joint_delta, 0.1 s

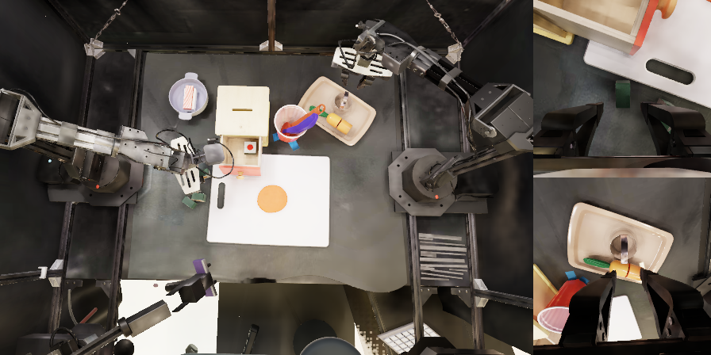R joints -49 -1 18 1 73 56, 248 -238 146, -1 1 -100, -25 -97 0, 29. L joints -5 -12 46 8 45 -29, 1 193 67, 7 -19 -98, -95 -33 -1, 44. Camera -201 -18 1019, 20 1 -98, 3 -100 -1

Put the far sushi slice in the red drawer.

R500500500500500500501 L507520512508470495499
